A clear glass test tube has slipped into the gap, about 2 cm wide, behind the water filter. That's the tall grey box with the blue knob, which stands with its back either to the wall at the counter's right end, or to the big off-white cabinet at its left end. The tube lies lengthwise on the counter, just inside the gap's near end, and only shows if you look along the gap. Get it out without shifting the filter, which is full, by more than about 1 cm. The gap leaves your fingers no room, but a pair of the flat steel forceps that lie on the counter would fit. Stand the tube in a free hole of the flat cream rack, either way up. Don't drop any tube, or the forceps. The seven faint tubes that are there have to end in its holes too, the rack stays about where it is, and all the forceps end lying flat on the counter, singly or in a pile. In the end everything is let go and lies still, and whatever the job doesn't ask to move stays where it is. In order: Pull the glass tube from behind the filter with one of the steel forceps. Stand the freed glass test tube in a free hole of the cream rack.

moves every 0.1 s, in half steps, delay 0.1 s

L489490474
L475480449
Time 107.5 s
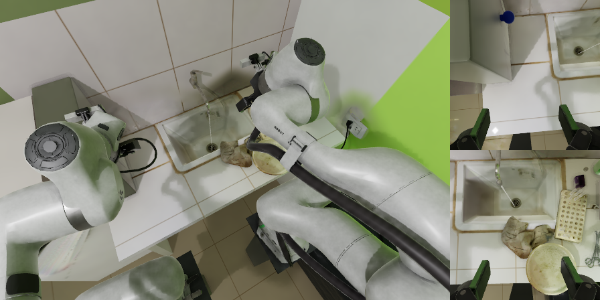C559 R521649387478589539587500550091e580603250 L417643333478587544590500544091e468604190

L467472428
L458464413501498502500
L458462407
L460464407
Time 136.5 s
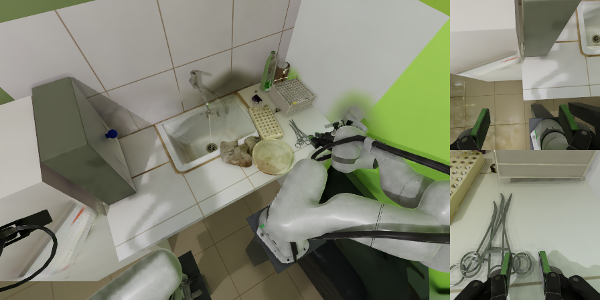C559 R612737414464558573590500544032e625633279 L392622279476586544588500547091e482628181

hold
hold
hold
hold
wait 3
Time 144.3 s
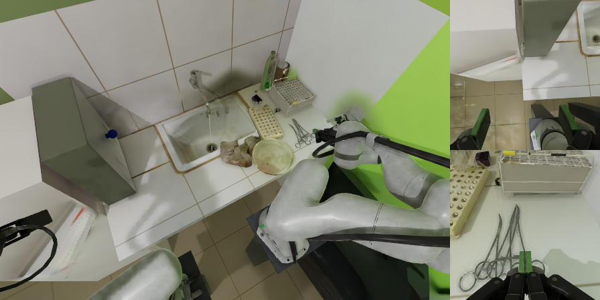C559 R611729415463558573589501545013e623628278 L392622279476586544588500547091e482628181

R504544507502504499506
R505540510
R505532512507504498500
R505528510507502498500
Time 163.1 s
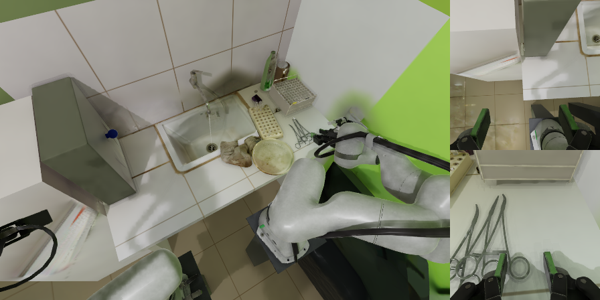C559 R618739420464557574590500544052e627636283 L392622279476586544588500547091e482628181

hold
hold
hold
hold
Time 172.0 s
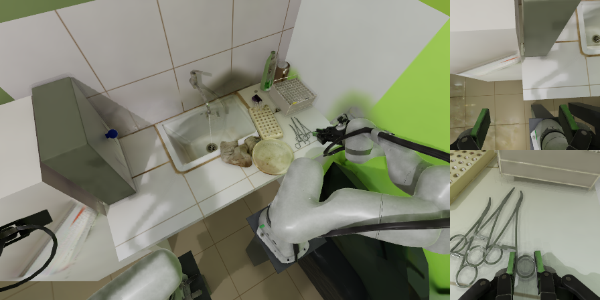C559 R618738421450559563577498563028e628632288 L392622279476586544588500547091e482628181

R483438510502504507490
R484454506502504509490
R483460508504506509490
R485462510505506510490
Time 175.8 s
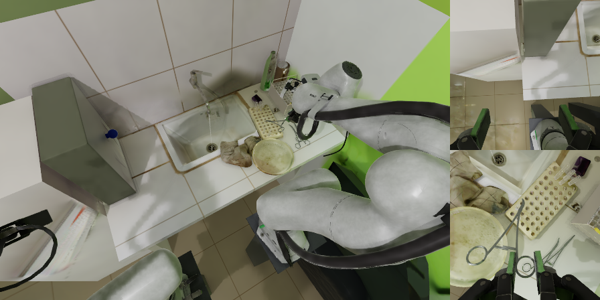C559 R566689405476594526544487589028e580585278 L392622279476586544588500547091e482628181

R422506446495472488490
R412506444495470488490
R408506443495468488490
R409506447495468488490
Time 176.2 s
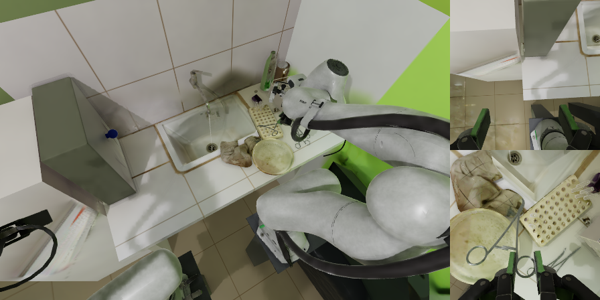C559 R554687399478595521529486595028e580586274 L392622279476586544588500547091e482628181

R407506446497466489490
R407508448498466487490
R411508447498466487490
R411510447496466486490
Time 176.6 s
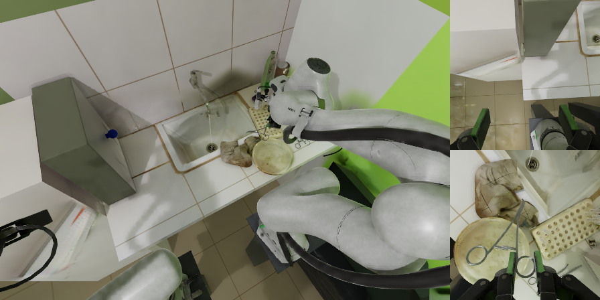C559 R543686394479596517513485598028e582588272 L392622279476586544588500547091e482628181

R411510447495466488490
R415510449497466489490e530506517
R413510446497466489490
R414510444499466489490
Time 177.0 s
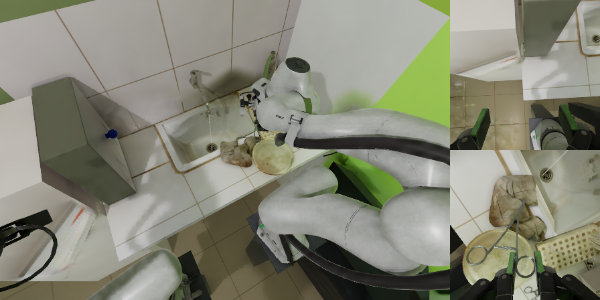C559 R529684388482597513494486599028e585589273 L392622279476586544588500547091e482628181

R416510445499466489490
R417510443498466491490
R417510441500466492490
R420510440500466494490
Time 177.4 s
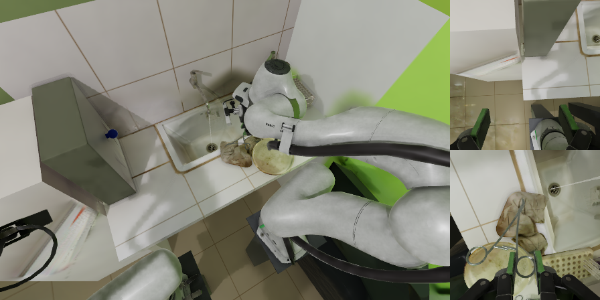C559 R516683382484598511475485596028e589590276 L392622279476586544588500547091e482628181

R419510435499464496490
R417510433499462498490
R420510431500462500490
R420510429500462500490
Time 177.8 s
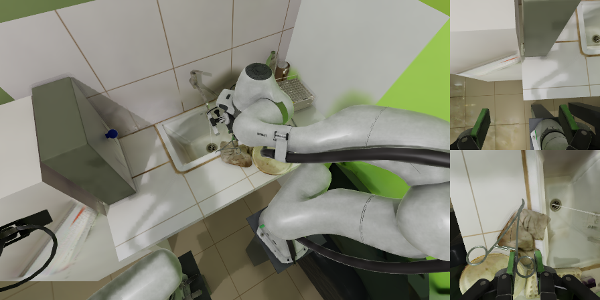C559 R502681374484598511456483588028e592590281 L392622279476586544588500547091e482628181

R422510430501462502490
R424512430501464502490e519500541
R422512432503464505490e516498544
R420512431503462505490
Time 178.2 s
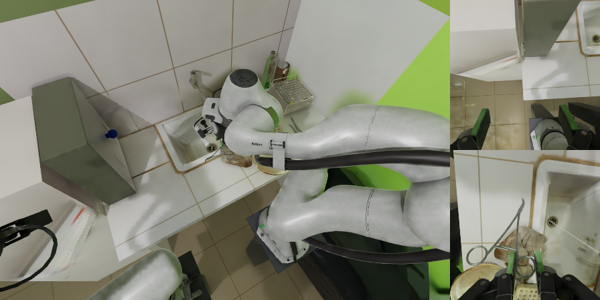C559 R493680367482598510442481579028e594590285 L392622279476586544588500547091e482628181

R421512436505462505490
R421514436505462505490
R419514435505462505490
R422516438503464503490
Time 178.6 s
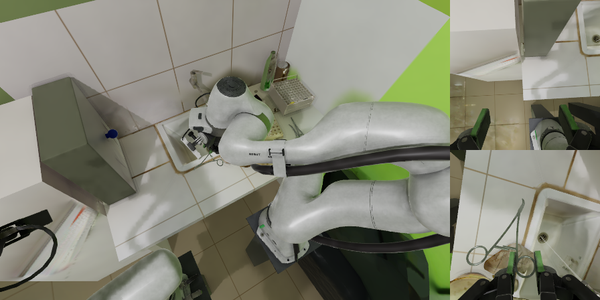C559 R481678358477597510429477566028e596590292 L392622279476586544588500547091e482628181

R420518438503464503490
R418516439503464503490
R417514443504464501490
R415514442504464501490
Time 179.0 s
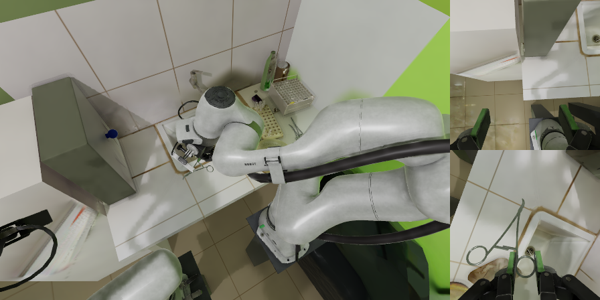C559 R469677348472596508417472549028e594588298 L392622279476586544588500547091e482628181

R412514444504462501490
R414516444504464501490
R414516444504464501490
R414516444504464499490
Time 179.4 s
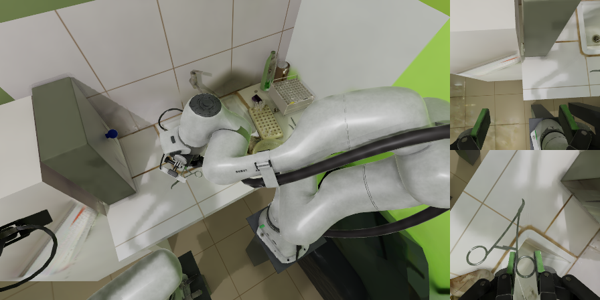C559 R459675341469595507411468533028e590585304 L392622279476586544588500547091e482628181

R419518448504466499490
R438520462502476499490
R445522468502480499490
R451522474501482498490
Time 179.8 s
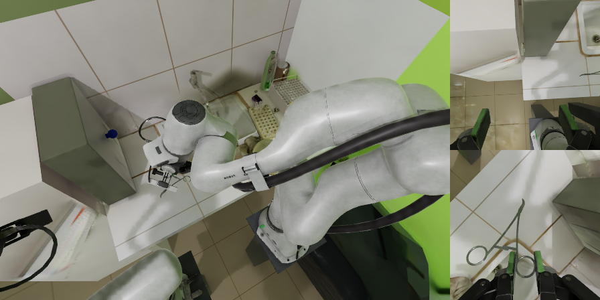C559 R449674333467594504407467518028e583581308 L392622279476586544588500547091e482628181

R456520473500482500490e446482520
R459522476500484500490
R464522479500488500490
R471524485498490499490
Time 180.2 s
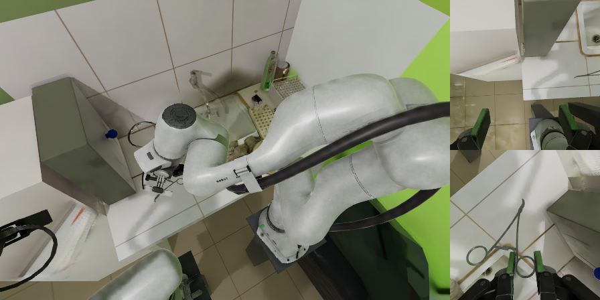C559 R443673329466594503407465508028e578580310 L392622279476586544588500547091e482628181

R474524488499492498490
R476524489499492498490
R476524489498492499490
R478524490498492499490
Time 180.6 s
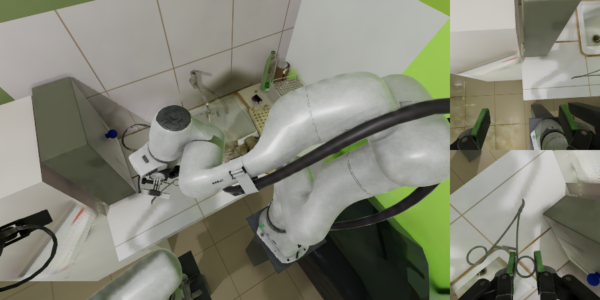C559 R440673328465594503406465504028e576579311 L392622279476586544588500547091e482628181

R481526493
R487526494
R490526497
R492526498
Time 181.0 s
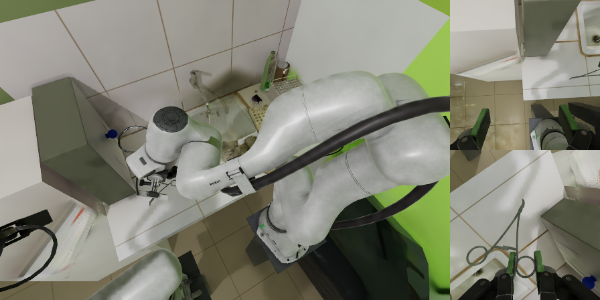C559 R439673327465594503406465502028e574578311 L392622279476586544588500547091e482628181

R492526498
R492526498
R494524498
R496518499
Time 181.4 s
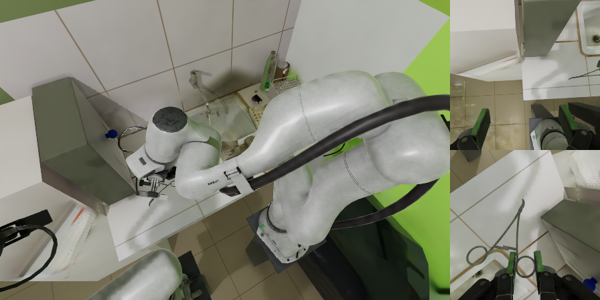C559 R438674327465594502406465502028e573578311 L392622279476586544588500547091e482628181

R498510499
hold
hold
R502496499
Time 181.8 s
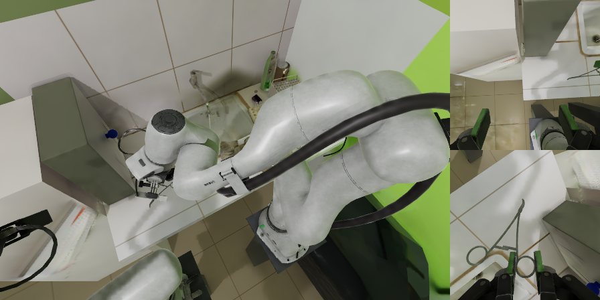C559 R438677327466594501406466502028e571578312 L392622279476586544588500547091e482628181

R502496499
R502496499
R502496499
R502496499
R502496499
R502498499
R504500499
R504502499
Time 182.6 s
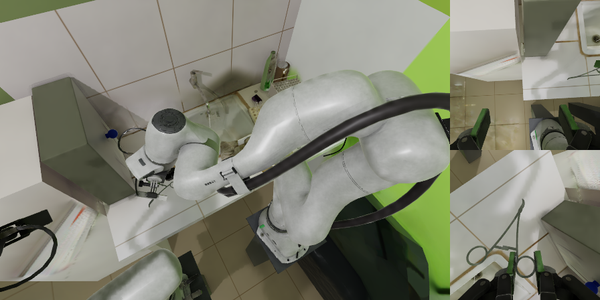C559 R438676327465594501406465502028e571578312 L392622279476586544588500547091e482628181

R504502499
R504502499
Re501500498
R501500504504498499490e499500496
R495494509510496501490e498498491
R489488518520492502490e494498486
R482482526529488502490e490496478
R473474536538484505490e485494471
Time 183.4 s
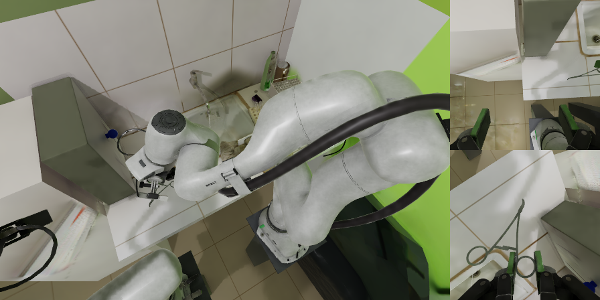C559 R438675327465594504406465497028e571578311 L392622279476586544588500547091e482628181

R465468542545482504490e479492465
R456466544550478506490e472492461
R449464541553476505490e464490458
R441466537557472504490e454490458
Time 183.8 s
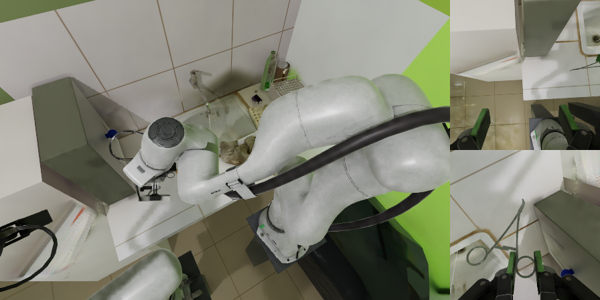C559 R435671331462591518408465480028e571577307 L392622279476586544588500547091e482628181

R435466529560468503490e448490458
R429468521562464501490e441490458
R424470512562460501490e436490461
R420474502561458499490e434492462
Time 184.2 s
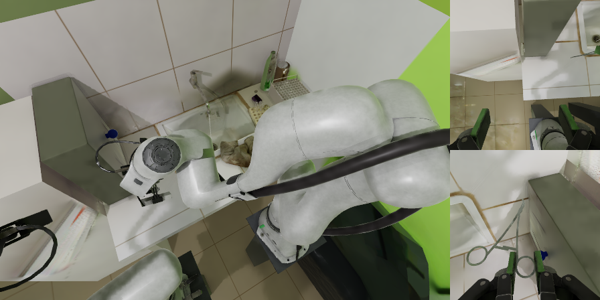C559 R427664335454580539416476451028e567576301 L392622279476586544588500547091e482628181

R417480491559454496490e428492467
R414488480559450496490e427494471
R414496467558446494490e426494475
R417508457555442491490e425496479
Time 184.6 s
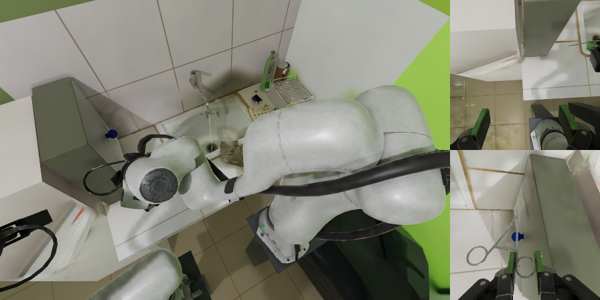C559 R419661333446569549429495429028e562576296 L392622279476586544588500547091e482628181

R421516448553440488490e423498484
R425526441549438487490e426498489
R431534435546438486490e426500496
R437542430542436483490e427500500
